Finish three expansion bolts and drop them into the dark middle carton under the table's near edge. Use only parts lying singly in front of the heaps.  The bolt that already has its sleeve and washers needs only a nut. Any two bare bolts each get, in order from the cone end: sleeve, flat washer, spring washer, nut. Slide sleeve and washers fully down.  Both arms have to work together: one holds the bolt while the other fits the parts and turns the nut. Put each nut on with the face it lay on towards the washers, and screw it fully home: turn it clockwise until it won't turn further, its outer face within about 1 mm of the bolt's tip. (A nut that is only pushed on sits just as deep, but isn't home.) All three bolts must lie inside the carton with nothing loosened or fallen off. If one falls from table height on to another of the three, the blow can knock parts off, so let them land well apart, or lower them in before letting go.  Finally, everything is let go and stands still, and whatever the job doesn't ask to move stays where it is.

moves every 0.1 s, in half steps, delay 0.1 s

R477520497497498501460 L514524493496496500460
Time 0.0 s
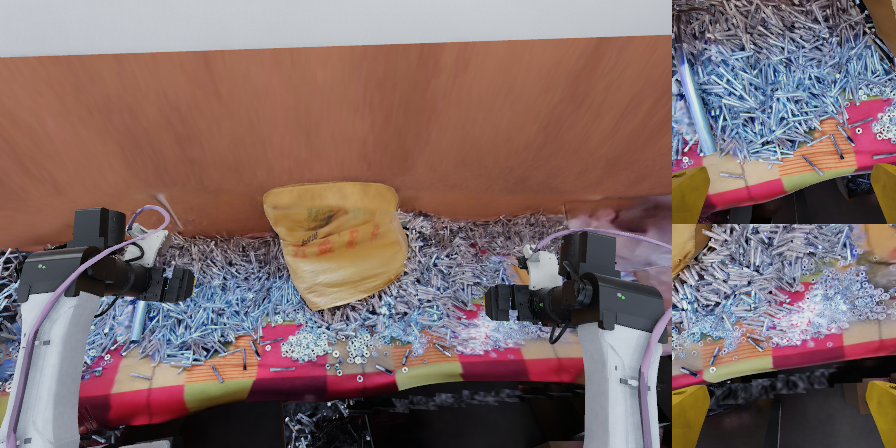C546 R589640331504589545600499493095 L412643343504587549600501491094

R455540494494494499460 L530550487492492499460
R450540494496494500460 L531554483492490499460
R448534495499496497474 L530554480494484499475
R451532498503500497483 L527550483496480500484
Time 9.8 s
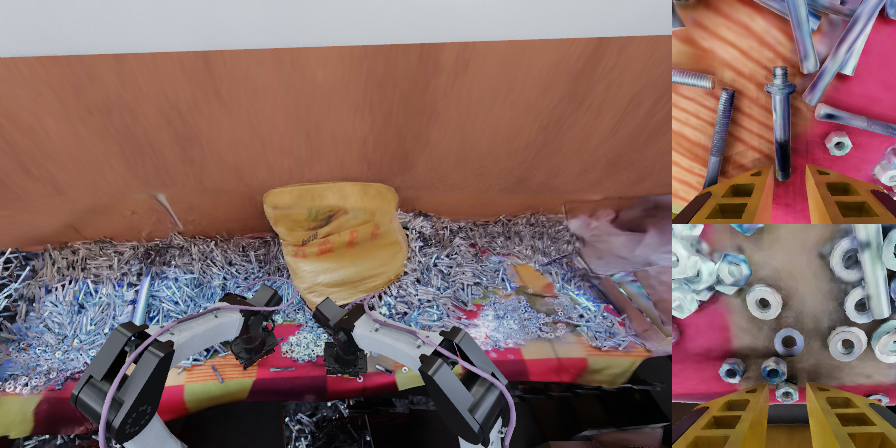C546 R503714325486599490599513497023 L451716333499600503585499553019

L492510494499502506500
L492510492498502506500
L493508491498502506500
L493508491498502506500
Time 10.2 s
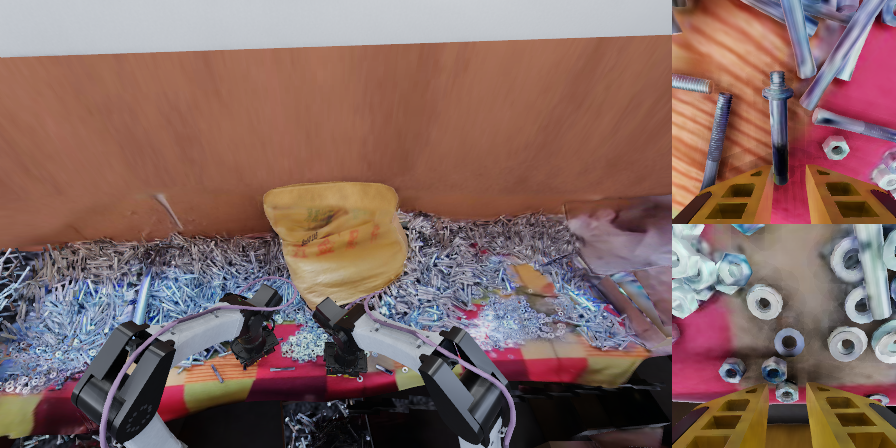C546 R503714325486599490599513497023 L451717333499600504584498554019

L493508491498502506500
L493508491498502506500
L494508489
L495506487495500502500
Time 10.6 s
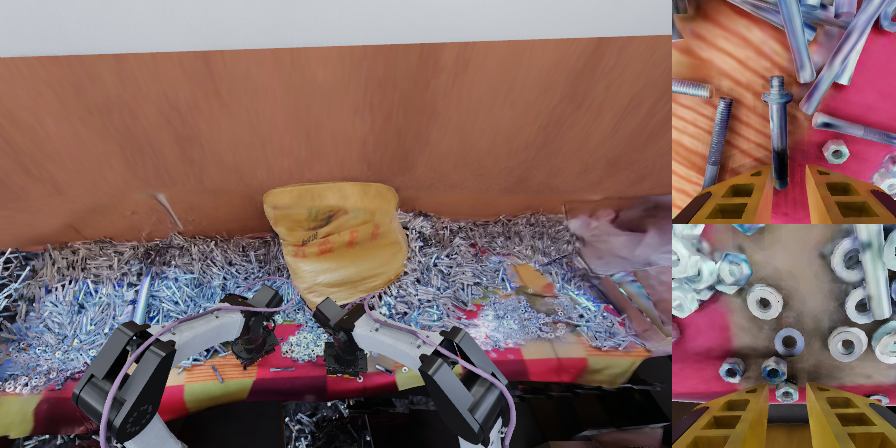C546 R503714325486599490599514497022 L451717334498600506585499553019

L495506487495500502500
L495506487493500501500
L495506487493500501500
L497506488493500501500
L497504488493500501500
L497504488493500501500
L496500483493500501500
L495494481493500501500
L495494481493500501500
L495494481493500501500
L495500481493500501500
L495506481493500501500
L495506481493500501500
L495506481493500501500
L495506481493500501500
L495506481493500501500
L495506481493500501500
L495506481493500501500
L495506481493500501500
L495506481493500501500
L495506481493500501500
L495506481493500501500
L495506481493500501500
L495506481493500501500
L495506481493500501500
L494500478493500501500
L494494478493500501500
L494494478493500501500
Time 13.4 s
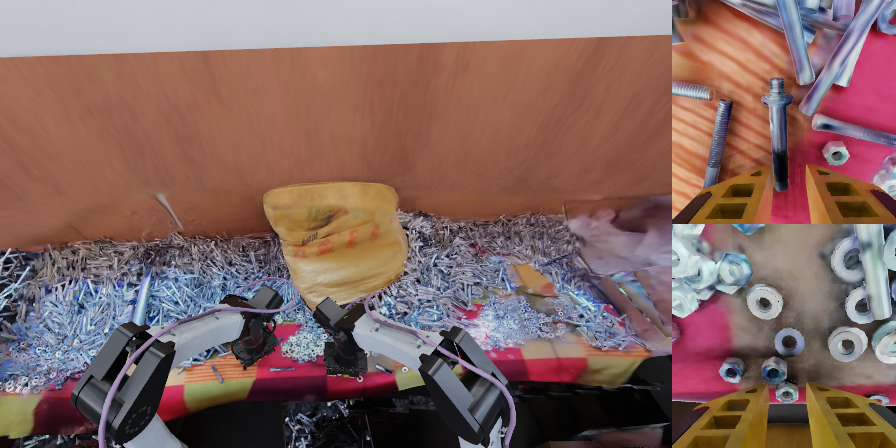C546 R503714325486599490599514497022 L451717334497600507585499553019

L494494478493500501500
L494500478491500501500
L494506478491500501500
L494506478493500501500
L494506478492500503500
L494506478492500503500
L494506478490500502500
L493506480490498502500
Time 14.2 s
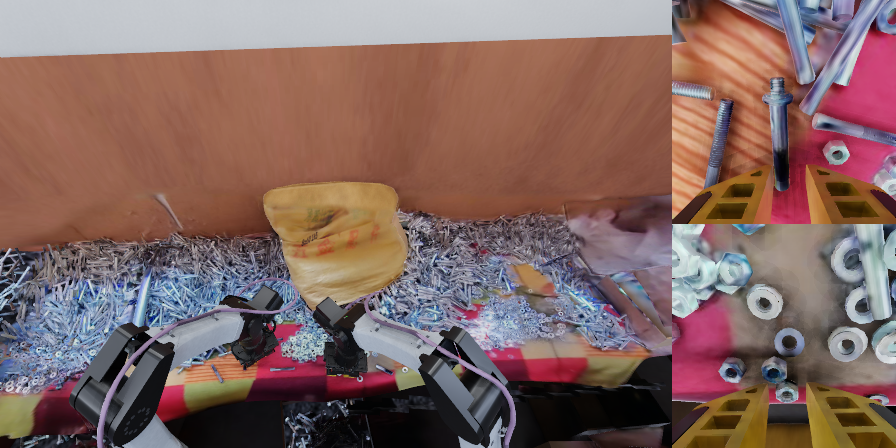C546 R503714325486599490599514497022 L451717334497600508585498553019

L494506478490498502500
L493506480491498501500
L493506480491500501500
L494506478490500502500
L494506478490500502500
L494506478491500501500
L493506480490500502500
L493506480490500502500
L494500478490500502500
L494494478490500502500
L494494478490500502500
L494494478490500502500
L494500478490500502500
L494506478490500502500
L494506478491500501500
L494506478491500501500
L494506478491500501500
L494506478491500501500
L494506478491500501500
L494506478491500501500
L494506478491500501500
L494506478491500501500
L494506478491500501500
L494506478490500502500
L494506478491500501500
L494506478491500501500
L494506478491500501500
L494506478491500501500
L494504484490500502500
L496502489491500501500
L497502492491500501500
R499502502500500500477 L497502492491500501481
R497502501500500500477 L497502492491500501481
R497500501502500501489 L503502497494500498493
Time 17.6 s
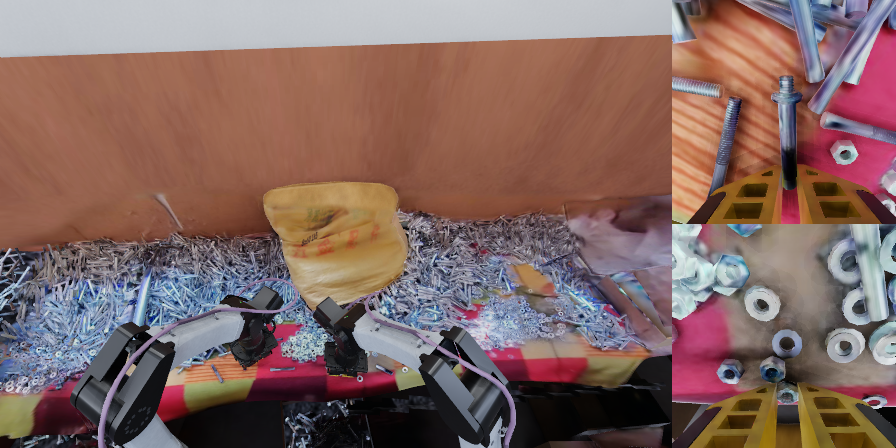C546 R503714325486599490599513497012 L450717333496600506585501553008

R496500500502500501489 L503502497494500498493
R496500500500500500489 L503502497494500498493
hold
L503502497
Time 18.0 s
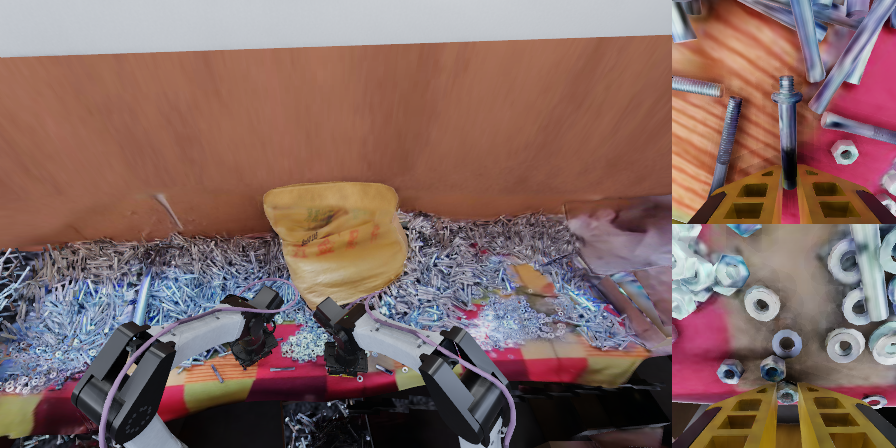C546 R503714325486599490599514497012 L450717333495600505585501553008

L503502497
L505502498
L505502498
L505502498
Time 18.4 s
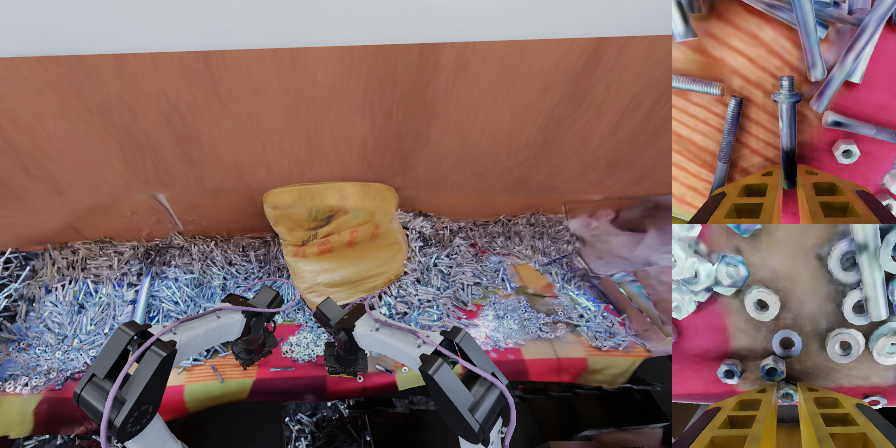C546 R503714325486599490599514497012 L450717333495600504585502553008

L505502498
L505502498
L505502498
L505502498
L505502498
L505502498
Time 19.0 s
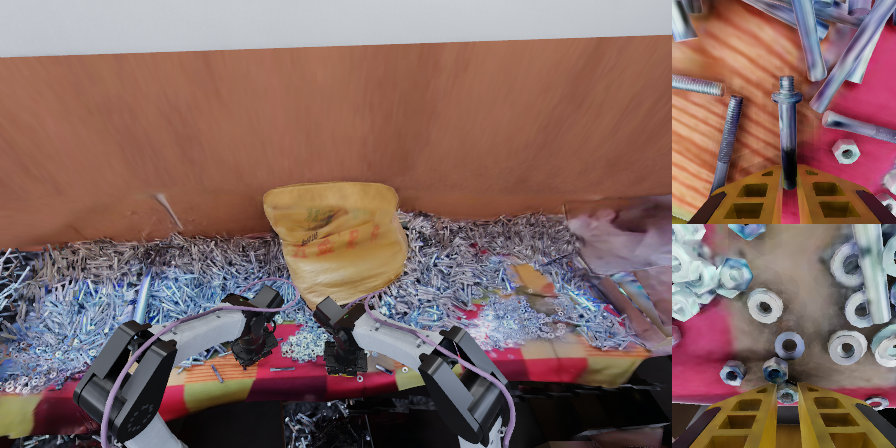C546 R503714325486599490599514497012 L450717333495600504585502553008

L505502498
R503496499 L505496498
R503490499 L505492498
R503474499503496499490 L507476499503504497493
R501456498504490500490 L509462499509508499493
R503442499508478501490 L512450503521516502493
